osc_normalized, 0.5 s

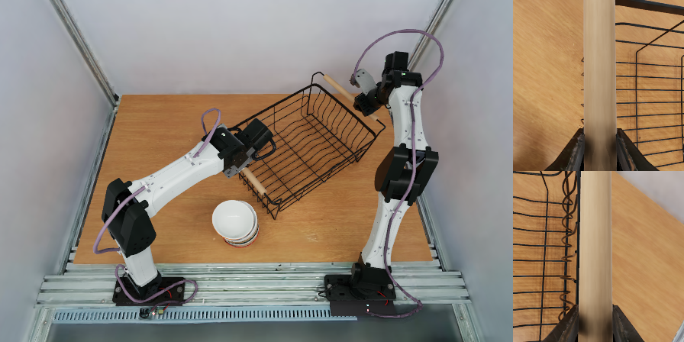R 538 -348 192, 50 19 -84, 56 -82 14, 19. L 332 54 194, 54 8 -84, 55 -79 28, 19. Camera -151 2 941, 51 -1 -86, -1 -100 1

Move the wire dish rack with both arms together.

[0.001, 0.000, 0.006, 0.000, -0.001, 0.014, 1.00, -0.002, 0.002, -0.014, 0.000, 0.005, 0.001, 1.00]
